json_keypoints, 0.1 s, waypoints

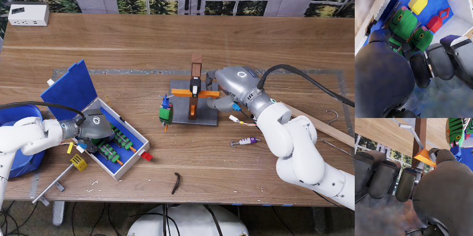R 510 -36 308, 15 29 -95, -99 7 -14, 10, tips -67 -152 222, -66 -169 224, -35 -148 128, -15 -150 123, 1 -156 118. L 471 290 46, 4 18 -98, 73 -68 -10, 28, tips -57 152 220, -57 188 220, -27 155 120, -5 155 118, 13 161 109. Camera 53 51 1195, 40 -1 -92, -1 -100 0
{"right": {"points": [492.2, -70.9, 422.0, 525.2, -37.4, 310.5, 495.2, -35.4, 306.4], "thumb": [-66.8, -151.6, 222.5], "index": [-65.9, -169.3, 224.1], "middle": [-34.7, -147.9, 128.2], "ring": [-14.9, -150.1, 122.9], "little": [1.1, -156.3, 117.6]}, "left": {"points": [466.1, 268.0, 164.3, 488.4, 274.0, 44.1, 453.7, 306.2, 48.7], "thumb": [-57.1, 151.6, 219.9], "index": [-56.5, 187.7, 220.3], "middle": [-27.1, 154.9, 119.8], "ring": [-5.2, 155.0, 117.9], "little": [13.0, 161.3, 109.2]}}

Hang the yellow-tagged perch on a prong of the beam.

{"right": {"points": [492.1, -70.6, 422.6, 519.9, -36.8, 310.4, 500.2, -35.5, 307.7], "thumb": [-67.0, -151.3, 222.6]}, "left": {"points": [462.4, 264.8, 224.3, 474.8, 279.6, 105.5, 460.2, 293.0, 107.3], "ring": [-5.2, 155.1, 117.8]}}
